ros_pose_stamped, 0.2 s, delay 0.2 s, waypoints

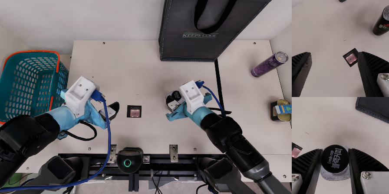R 273 -140 309, 60 32 -74, 47 -88 0, 39. L 241 112 387, 51 -37 -78, -59 -81 0, 70. Camera 112 -27 863, 27 1 -96, 0 -100 -1
right_pose: {position: {x: 0.2729, y: -0.1397, z: 0.3094}, orientation: {x: -0.905, y: -0.224, z: -0.351, w: 0.088}}
right_gripper: {position: 0.0386}
left_pose: {position: {x: 0.2408, y: 0.1123, z: 0.3865}, orientation: {x: 0.896, y: -0.291, z: 0.318, w: 0.105}}
left_gripper: {position: 0.0701}

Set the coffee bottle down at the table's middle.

right_pose: {position: {x: 0.2684, y: -0.1351, z: 0.3047}, orientation: {x: -0.903, y: -0.226, z: -0.355, w: 0.089}}
right_gripper: {position: 0.0000}
left_pose: {position: {x: 0.2413, y: 0.1127, z: 0.3866}, orientation: {x: 0.896, y: -0.291, z: 0.319, w: 0.103}}
left_gripper: {position: 0.0705}
